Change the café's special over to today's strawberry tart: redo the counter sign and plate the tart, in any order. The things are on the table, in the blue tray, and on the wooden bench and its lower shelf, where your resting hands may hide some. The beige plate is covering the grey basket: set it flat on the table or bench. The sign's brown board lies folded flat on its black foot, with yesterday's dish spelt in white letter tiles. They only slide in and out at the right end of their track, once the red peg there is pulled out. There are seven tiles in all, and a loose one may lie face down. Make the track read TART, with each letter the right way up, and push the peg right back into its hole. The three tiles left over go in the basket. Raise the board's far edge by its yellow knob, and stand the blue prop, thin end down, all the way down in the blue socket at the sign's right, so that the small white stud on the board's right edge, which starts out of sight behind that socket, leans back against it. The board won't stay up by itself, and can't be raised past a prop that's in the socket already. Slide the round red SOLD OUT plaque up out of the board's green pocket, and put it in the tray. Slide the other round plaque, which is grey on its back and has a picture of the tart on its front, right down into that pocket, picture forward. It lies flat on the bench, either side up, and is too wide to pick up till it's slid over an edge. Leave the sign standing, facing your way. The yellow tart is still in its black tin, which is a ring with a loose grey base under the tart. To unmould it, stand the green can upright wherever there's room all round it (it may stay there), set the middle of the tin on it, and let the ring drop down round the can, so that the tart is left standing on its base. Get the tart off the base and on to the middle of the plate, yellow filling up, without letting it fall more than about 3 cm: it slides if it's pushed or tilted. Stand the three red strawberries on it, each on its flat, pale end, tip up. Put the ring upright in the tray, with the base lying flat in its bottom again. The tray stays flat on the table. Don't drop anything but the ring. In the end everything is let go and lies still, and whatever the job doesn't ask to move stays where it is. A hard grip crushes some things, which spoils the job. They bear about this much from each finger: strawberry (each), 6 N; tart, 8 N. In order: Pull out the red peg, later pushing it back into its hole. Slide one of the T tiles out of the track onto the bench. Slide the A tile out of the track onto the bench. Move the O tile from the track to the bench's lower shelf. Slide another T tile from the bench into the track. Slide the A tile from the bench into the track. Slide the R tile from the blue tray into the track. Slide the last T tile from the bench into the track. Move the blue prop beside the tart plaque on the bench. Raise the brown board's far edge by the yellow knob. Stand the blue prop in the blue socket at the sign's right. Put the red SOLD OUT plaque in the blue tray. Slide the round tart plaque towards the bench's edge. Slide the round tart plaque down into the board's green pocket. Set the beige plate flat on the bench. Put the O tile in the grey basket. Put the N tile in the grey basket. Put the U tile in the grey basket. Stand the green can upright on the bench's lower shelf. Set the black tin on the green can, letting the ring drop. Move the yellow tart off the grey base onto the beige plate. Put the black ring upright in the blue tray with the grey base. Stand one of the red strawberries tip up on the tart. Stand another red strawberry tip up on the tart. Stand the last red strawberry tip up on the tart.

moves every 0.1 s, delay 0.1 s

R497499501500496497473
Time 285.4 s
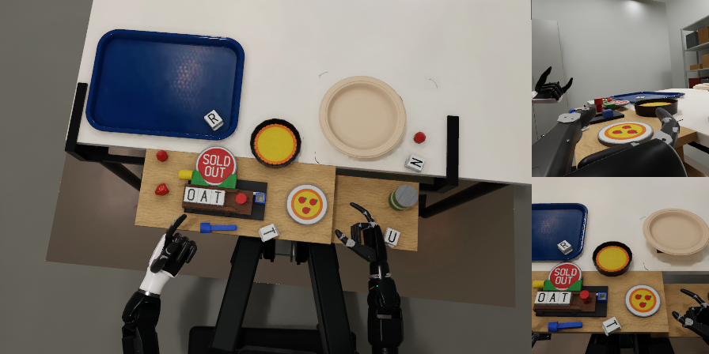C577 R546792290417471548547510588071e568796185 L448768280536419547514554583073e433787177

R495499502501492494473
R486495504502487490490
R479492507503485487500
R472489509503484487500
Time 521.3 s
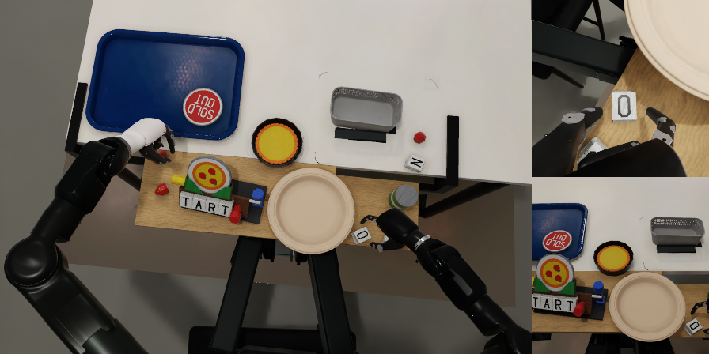C577 R566815283454587483461498592053e624757216 L440775326546583468517527595019e397712259

R498506500
R498504500
R498501500
hold
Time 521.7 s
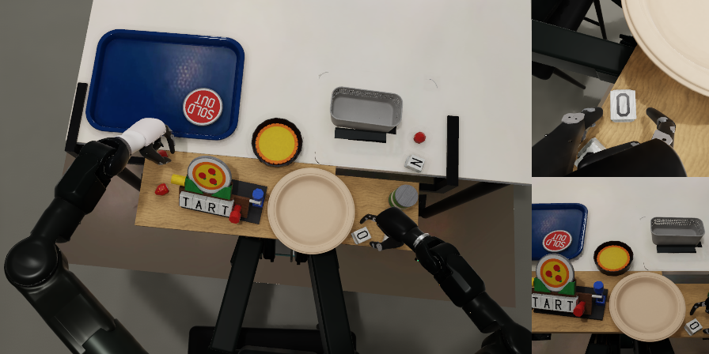C577 R566816283454587481461500592053e624757217 L440775326546583468517527595019e397712259

hold
R499507498
R499512497
R499514497
R500509498
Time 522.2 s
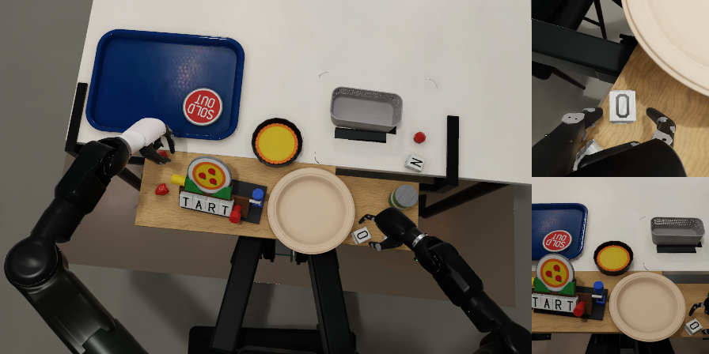C577 R565818283454587481461500592053e623758218 L440775326546583468517527595019e397712259

R500508499
R500507500
R500509500
R499509500
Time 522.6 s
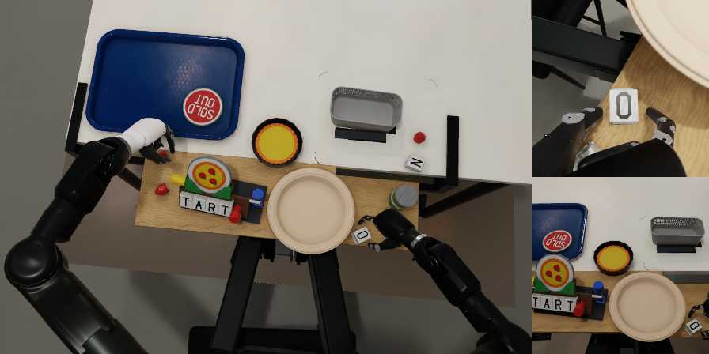C577 R565821283454586480461500592053e622760218 L440775326546583468517527595019e397712259

R499507501
R499504501
R499502503
R499501502501500500463
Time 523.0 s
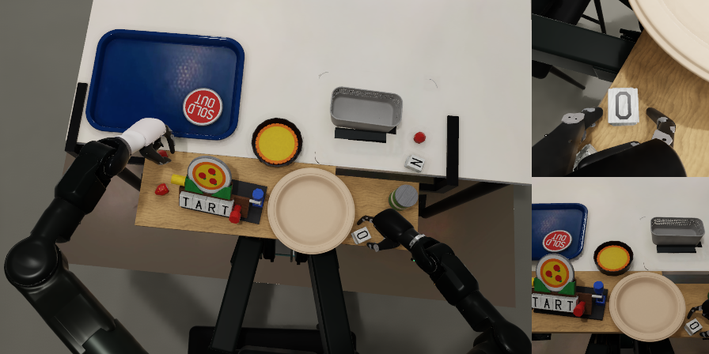C577 R565823283454586480461500592053e621761218 L440775326546583468517527595019e397712259

R499500501501500500463
R500500501500500500485
R500500501500500500492
R500500500501500500492
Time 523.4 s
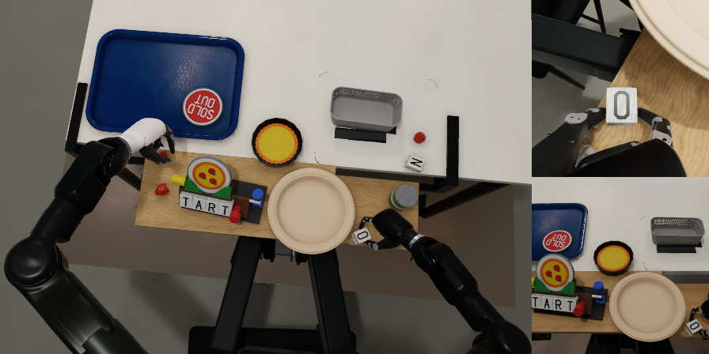C577 R565824283454586480461500592032e621761218 L440775326546583468517527595019e397712259

R499500500500500500492
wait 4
R501490499
R502480498
R502466491504497494490
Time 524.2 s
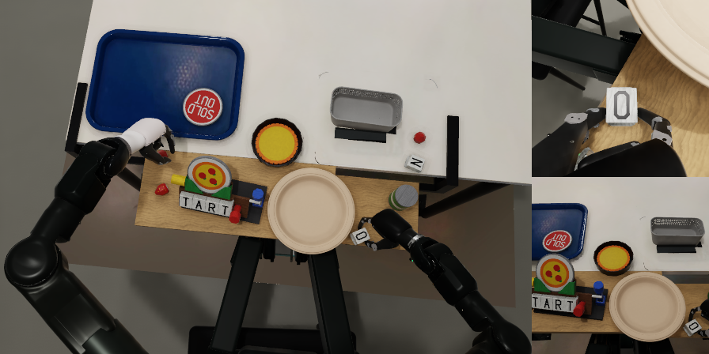C577 R564822283453586480460500592032e621760218 L440775326546583468517527595019e397712259

R505456487509496489490
R501452493511493487490
R500455502511492486490
R497458515512492486490
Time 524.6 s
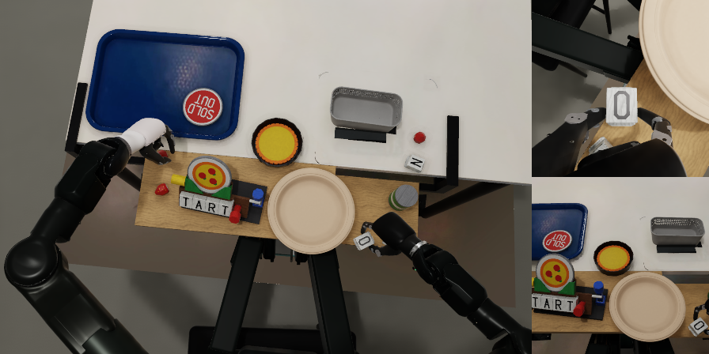C577 R564805280469594487453497588032e627751217 L440775326546583468517527595019e397712259

R496461520513492486490
R496465525513492486490
R495467527512492486490
R495470532512493486490
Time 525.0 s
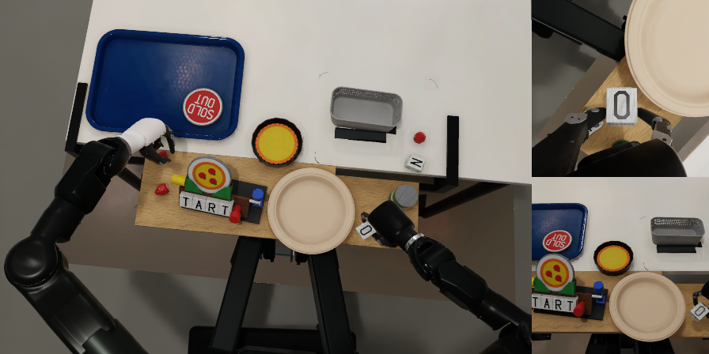C577 R563795286487599499444494582032e627745224 L440775326546583468517527595019e397712259

R494472535512492486490
R492475536511492487490
R492476536511493488490e484496526
R494482525508495492490e488502516
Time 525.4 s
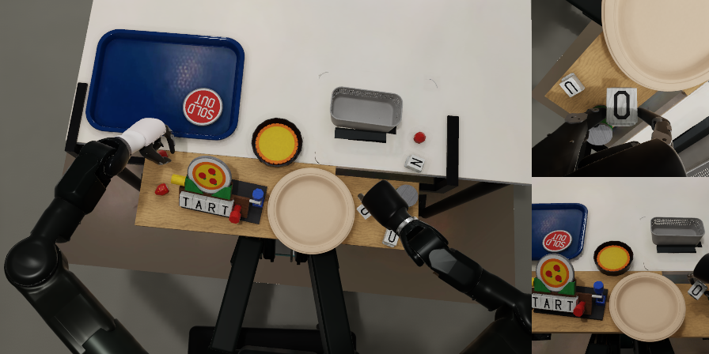C577 R562786299506599513435494575032e623739234 L440775326546583468517527595019e397712259

R493486525508495493490
R495487531509494490490
R495488526507496492490
R494488527507495492490
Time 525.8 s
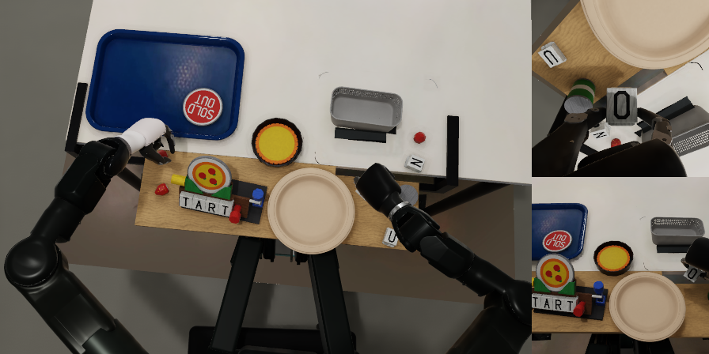C577 R560780310517595526428494569032e618738242 L440775326546583468517527595019e397712259

R496490532508494489490
R495490528507495491490
R493490529508495492490
R494492534509494490490
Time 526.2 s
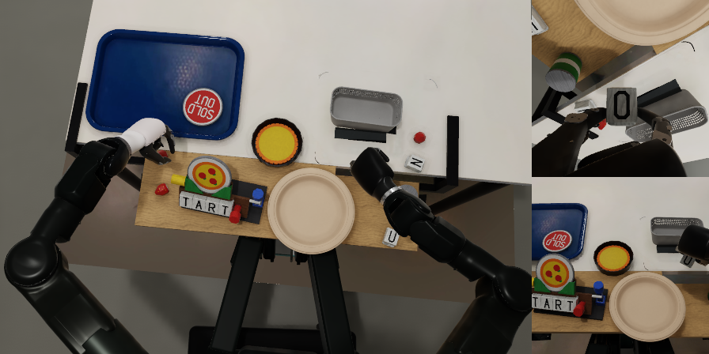C577 R559778321527589536423498564032e613736248 L440775326546583468517527595019e397712259

R495494528507495492490
R493495529507495492490
R495497535508494490490
R495498531507495491490
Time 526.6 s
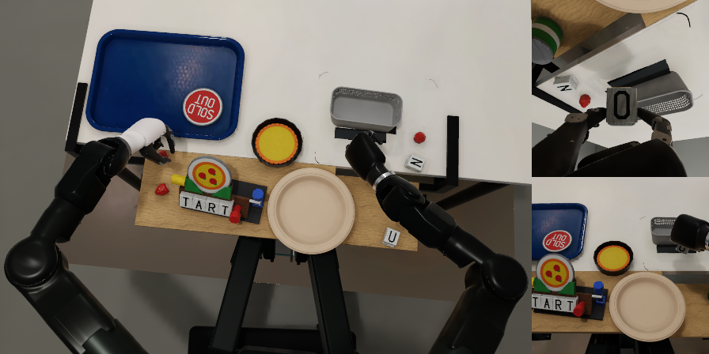C577 R559777332535582546419501559032e608734253 L440775326546583468517527595019e397712259

R494500531507495492490
R494503534508495491490
R495505532507496491490
R494508530506495492490e474497515
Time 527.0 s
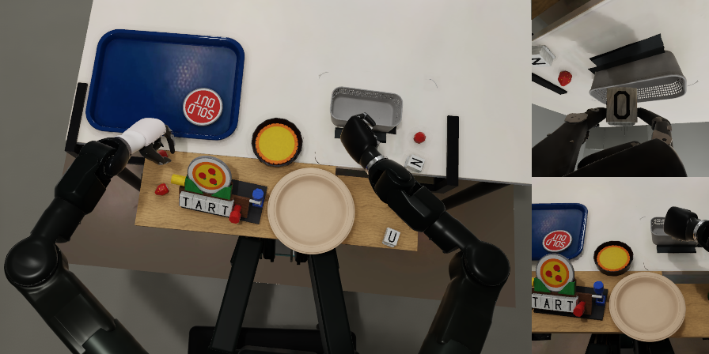C577 R558778345541572556416506554032e600734259 L440775326546583468517527595019e397712259

R495510528505495493490e474498514
R497509526505497493490
R496507521505498495490
R495505515503498497490
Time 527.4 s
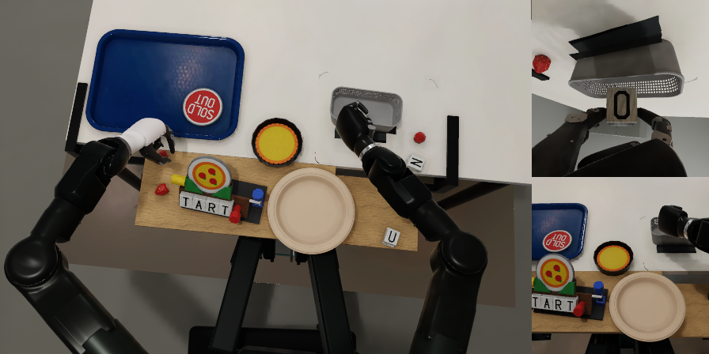C577 R557782355544564563414511550032e591734263 L440775326546583468517527595019e397712259

R497506511502499498490
R499505509502499498490
R499506507
R499505506502499499490
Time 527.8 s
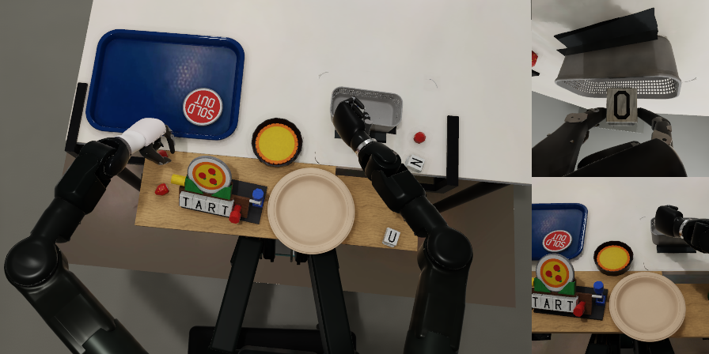C577 R557785359545561565413512548032e585736265 L440775326546583468517527595019e397712259

R499505506
R499505506501499499490
R500505506501499498490
R499504504
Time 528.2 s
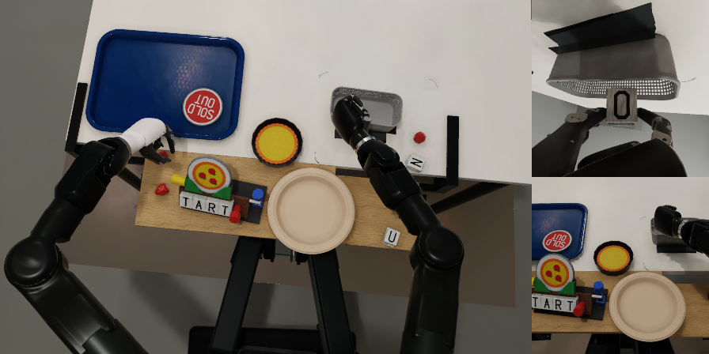C577 R557786361545559567413512548032e582737266 L440775326546583468517527595019e397712259

R499502501
hold
hold
hold
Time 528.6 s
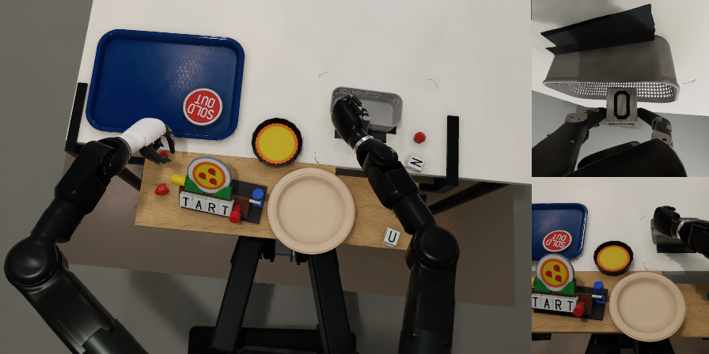C577 R556787362545558567413513547032e580738266 L440775326546583468517527595019e397712259

hold
R501506503
R501512505
R499514505
R497514503
R497511502
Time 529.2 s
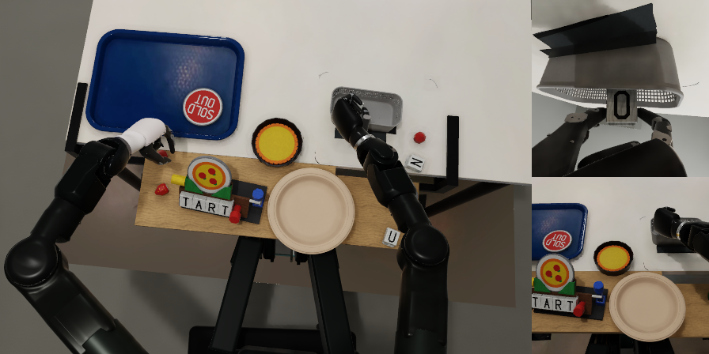C577 R557791364545558568413513547032e575740267 L440775326546583468517527595020e397712259

R498509502
R498507502
R498507502
R498508501
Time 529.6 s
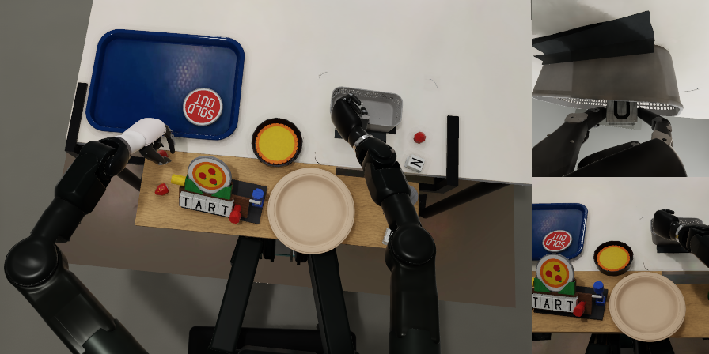C577 R557793365545558568413512547032e569742267 L440775326546583468517527595020e397712259

R497508501
R496506500
R495504500
R496502500500500500515
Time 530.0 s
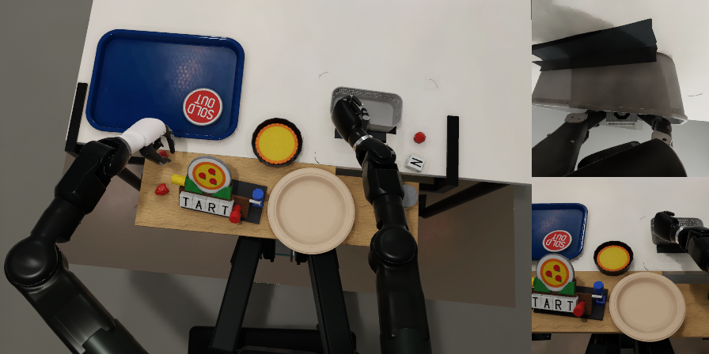C577 R557795365546558568413513548032e562744267 L440775326546583468517527595020e397712259

R499501500500500500515
R500501500500500500509
hold
hold
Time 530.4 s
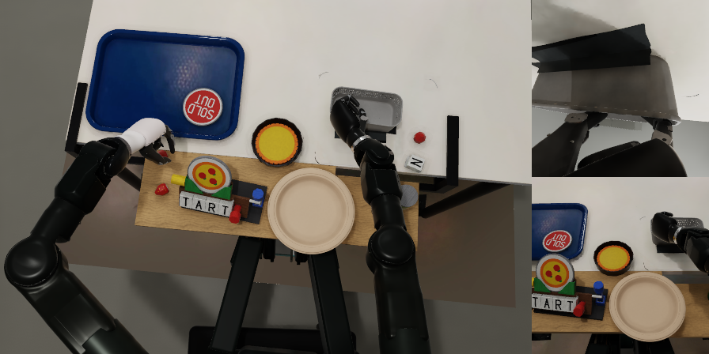C577 R557796365546558568413513548037e561744267 L440775326546583468517527595020e397712259

hold
hold
hold
hold
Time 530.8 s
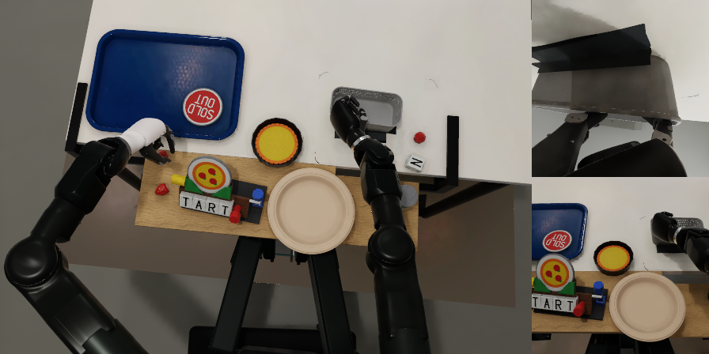C577 R557796365546558568413513548037e562743267 L440775326546583468517527595020e397712259

hold
R500487497
R500474494
R506471490500504507519
R515475491499510511519
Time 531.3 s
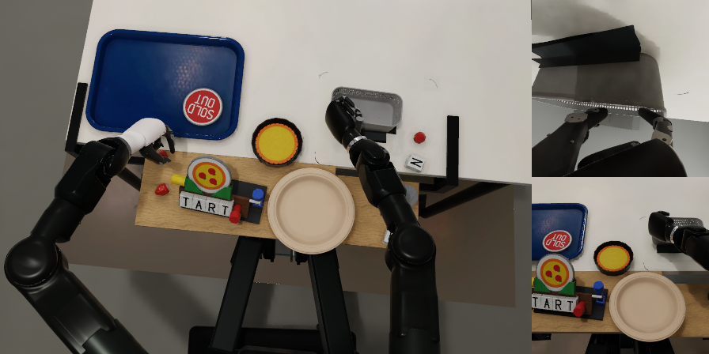C577 R553792363545559567413513547041e572741267 L440775326546583468517527595020e397712259

R519485492497512514511
R516492490496512515500
R518497488496514516500
R521499487496514516500
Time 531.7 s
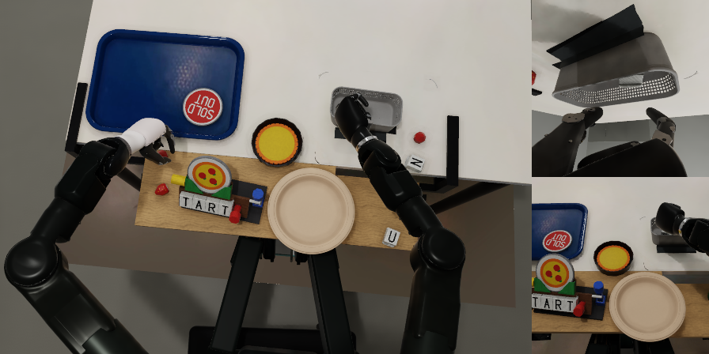C577 R558786360542569558420499560053e584739265 L440775326546583468517527595020e397712259

R523501486496514516500
R523502486495514515500
R524503486495513515500
R523502486496513515500
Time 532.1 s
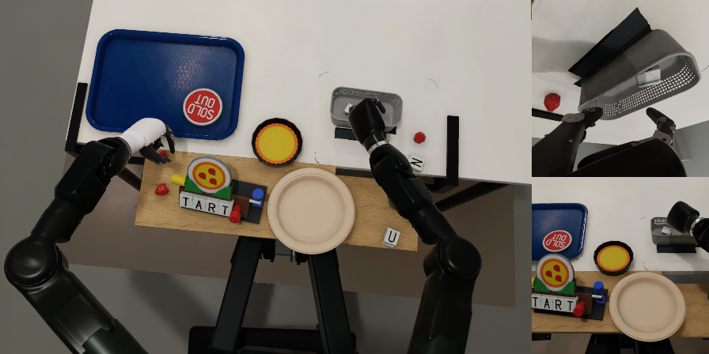C577 R564786354534582546435485574053e593741260 L440775326546583468517527595020e397712259

R524504485496514515500
R524505484495514516500
R524506484494514516500
R525506484495514516500
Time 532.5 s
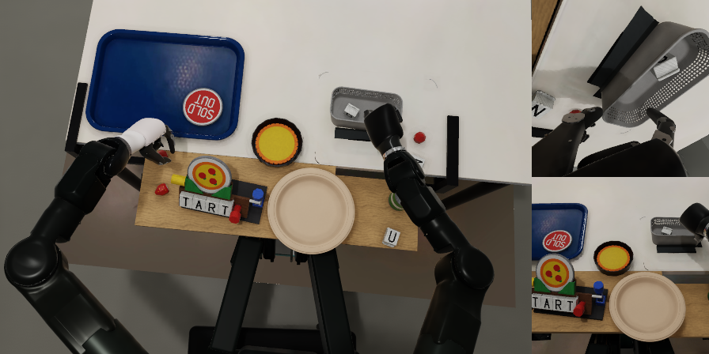C577 R571786349524590537451478584053e598744256 L440775326546583468517527595020e397712259

R523506484495513516500
R522508483495513515500
R522507484495514515500
R522508484495513516500
